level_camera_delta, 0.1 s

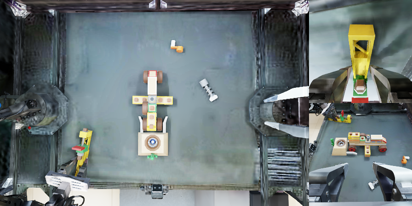R 262 380 -4, -80 60 0, 0 0 100, 43. L -308 676 -200, 8 87 49, -99 0 17, 31. Camera 700, -2 100 4, 100 2 0

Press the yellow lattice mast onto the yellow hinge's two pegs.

R493512501501500496501 L505476501500500500470
